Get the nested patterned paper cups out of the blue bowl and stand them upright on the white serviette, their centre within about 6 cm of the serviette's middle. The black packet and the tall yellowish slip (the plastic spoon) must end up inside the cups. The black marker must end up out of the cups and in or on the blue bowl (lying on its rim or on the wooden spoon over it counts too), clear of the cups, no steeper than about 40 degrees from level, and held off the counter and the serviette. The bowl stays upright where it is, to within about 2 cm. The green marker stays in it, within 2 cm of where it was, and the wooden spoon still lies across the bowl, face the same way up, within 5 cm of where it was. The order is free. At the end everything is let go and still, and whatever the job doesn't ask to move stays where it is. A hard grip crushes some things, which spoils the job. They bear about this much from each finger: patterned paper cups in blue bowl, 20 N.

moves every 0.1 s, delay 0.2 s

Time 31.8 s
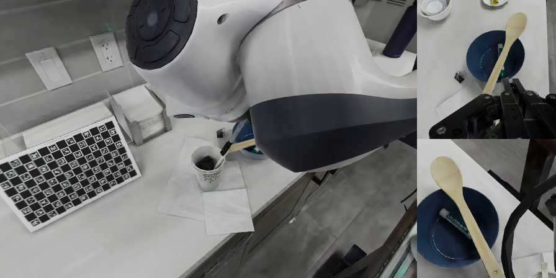C547 R523578347533578554568520429008e618505305

R528490530487500508492
R530500530488500507492
R530509529488500508492
R529515530487500508492
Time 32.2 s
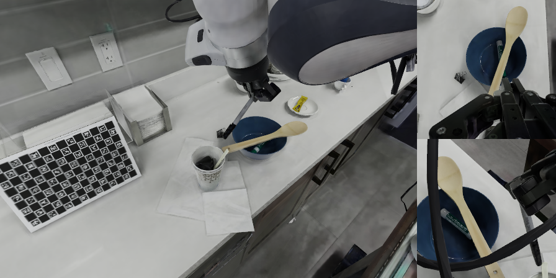C547 R529575358527588540563515424008e626501305

R531519532487500508492
R531521533487500509492
R530522532487500510492
R529523530488500510492
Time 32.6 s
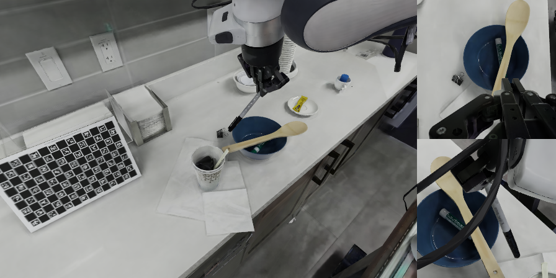C547 R535581368519595526558510419008e632500305

R529524529488499510492
R528525528488499510492
R521517518492498508492
R520518517492498508492
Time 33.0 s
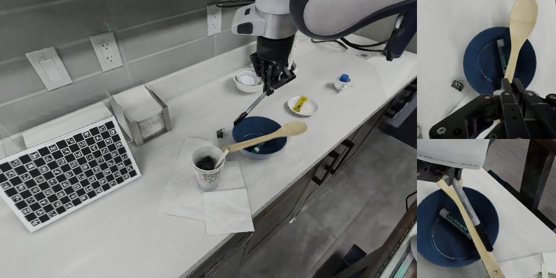C547 R542590379509599512554505416008e635499307

R518521516492498508492
R520526519491499509492
R519533520491499508492
R516540519492498507492
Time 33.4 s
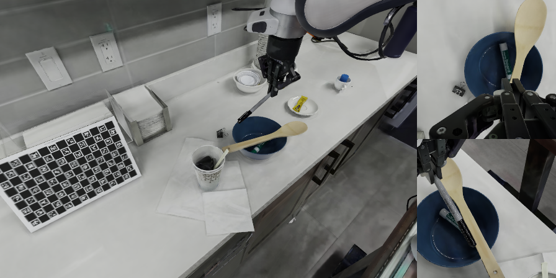C547 R548596385500600503551503414008e637499309

R510536513494497506492
R505540507496496504492
R502540502498496503492
R501536500499496502492
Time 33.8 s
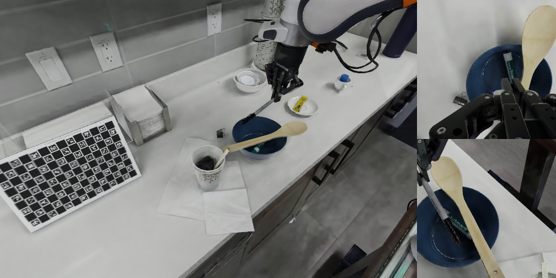C547 R552607391494600496549500413008e636500314

R501533498499496501492
R502529499500496501492
R502525499500496501492
R502521499500496501492
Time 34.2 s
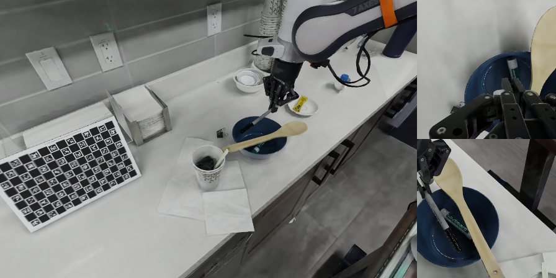C547 R552618391493600495549499413008e634502317

R502517499500496500492
R502514499500495500492
R502509500500495500492
R502509500501495500492
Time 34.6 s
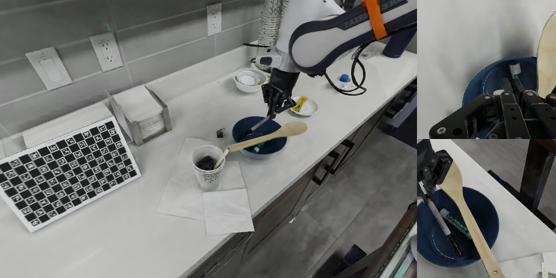C547 R552623391493600495549499413008e632503320

R502509500501496501492
R503511500501496500492
R503512499501496500492
R503509499501496500492
